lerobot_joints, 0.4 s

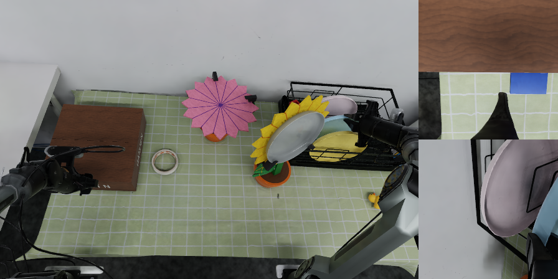R joints -39 121 -84 63 43 4, 472 -513 198, 74 19 -65, -67 2 -75, 7. L joints 3 89 -33 -5 26 6, 257 307 125, 20 -1 -98, -3 -100 0, 55. Camera 5 -2 893, 47 -7 -88, -1 -100 8
{"right_j1.pos": -38.7, "right_j2.pos": 120.6, "right_j3.pos": -83.5, "right_j4.pos": 63.0, "right_j5.pos": 43.3, "right_j6.pos": 3.7, "right_grip.pos": 7, "left_j1.pos": 3.3, "left_j2.pos": 89.4, "left_j3.pos": -32.9, "left_j4.pos": -4.6, "left_j5.pos": 25.5, "left_j6.pos": 5.5, "left_grip.pos": 55}

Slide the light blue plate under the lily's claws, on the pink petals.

{"right_j1.pos": -42.0, "right_j2.pos": 114.6, "right_j3.pos": -75.3, "right_j4.pos": 87.8, "right_j5.pos": 47.7, "right_j6.pos": -21.3, "right_grip.pos": 3, "left_j1.pos": 3.3, "left_j2.pos": 89.4, "left_j3.pos": -32.9, "left_j4.pos": -4.6, "left_j5.pos": 25.5, "left_j6.pos": 5.5, "left_grip.pos": 56}
